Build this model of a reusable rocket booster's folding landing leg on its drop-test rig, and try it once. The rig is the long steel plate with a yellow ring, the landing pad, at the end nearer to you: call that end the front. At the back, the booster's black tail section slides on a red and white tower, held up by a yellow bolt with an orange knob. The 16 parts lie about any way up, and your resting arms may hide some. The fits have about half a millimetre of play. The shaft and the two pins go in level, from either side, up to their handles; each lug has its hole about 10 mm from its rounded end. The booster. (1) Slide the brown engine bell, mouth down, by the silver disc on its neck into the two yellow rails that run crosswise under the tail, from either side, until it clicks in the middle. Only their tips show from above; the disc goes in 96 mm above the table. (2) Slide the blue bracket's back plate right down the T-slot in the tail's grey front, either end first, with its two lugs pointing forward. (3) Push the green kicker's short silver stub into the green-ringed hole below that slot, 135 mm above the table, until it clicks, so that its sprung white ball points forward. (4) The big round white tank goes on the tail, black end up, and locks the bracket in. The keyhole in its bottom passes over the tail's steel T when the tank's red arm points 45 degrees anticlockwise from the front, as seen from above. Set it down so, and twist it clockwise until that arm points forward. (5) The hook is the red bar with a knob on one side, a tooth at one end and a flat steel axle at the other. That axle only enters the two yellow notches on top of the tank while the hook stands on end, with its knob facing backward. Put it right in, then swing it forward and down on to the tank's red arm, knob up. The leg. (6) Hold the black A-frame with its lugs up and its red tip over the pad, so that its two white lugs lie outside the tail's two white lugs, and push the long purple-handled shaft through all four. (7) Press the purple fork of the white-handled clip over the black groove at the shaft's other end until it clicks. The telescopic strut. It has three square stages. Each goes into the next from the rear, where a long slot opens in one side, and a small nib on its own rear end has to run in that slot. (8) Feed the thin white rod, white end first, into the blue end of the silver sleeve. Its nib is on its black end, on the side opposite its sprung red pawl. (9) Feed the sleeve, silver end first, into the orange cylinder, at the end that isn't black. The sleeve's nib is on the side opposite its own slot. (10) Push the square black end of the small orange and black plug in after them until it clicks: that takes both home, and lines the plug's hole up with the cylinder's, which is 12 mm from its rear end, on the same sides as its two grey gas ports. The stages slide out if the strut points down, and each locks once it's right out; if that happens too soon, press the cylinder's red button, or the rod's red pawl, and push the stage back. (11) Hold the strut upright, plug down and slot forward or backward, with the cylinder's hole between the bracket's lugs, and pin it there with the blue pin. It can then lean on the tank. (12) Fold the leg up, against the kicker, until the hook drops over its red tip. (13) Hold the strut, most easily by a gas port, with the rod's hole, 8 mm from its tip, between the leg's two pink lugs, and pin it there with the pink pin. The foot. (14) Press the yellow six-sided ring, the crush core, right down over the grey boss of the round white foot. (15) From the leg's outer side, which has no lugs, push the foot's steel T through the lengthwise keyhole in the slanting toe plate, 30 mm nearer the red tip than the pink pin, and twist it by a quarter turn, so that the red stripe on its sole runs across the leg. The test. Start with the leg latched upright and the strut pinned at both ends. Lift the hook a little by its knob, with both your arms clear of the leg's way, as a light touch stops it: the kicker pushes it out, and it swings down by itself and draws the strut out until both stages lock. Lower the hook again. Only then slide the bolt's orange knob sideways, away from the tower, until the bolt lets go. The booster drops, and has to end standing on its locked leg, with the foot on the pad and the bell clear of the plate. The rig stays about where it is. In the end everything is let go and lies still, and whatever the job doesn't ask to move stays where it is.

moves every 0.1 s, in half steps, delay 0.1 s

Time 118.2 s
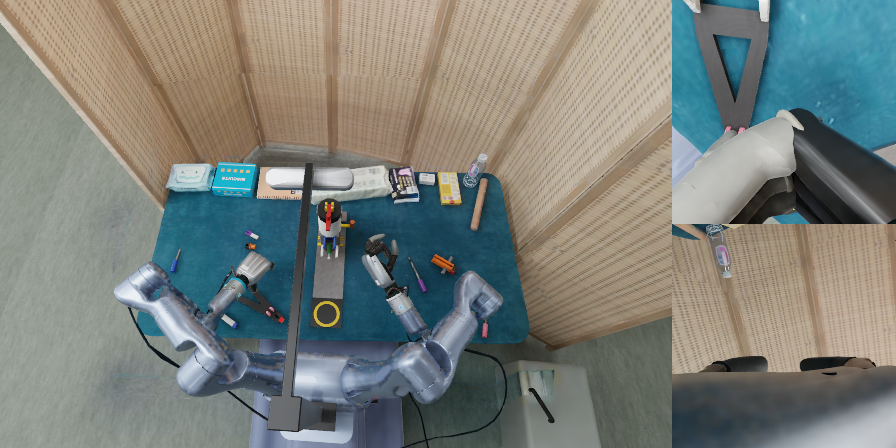C562 R537741365542515590413480544026e588718316 L437805356515599494550498587076e388709322

R553502501482510515500 L467554451503510516500
R535502500489508508500 L475534474504504510500
R541508501487510508500e522484478 L477534472504504510500e488534478
R553516503483512517500e529474470 L473542464506510513500
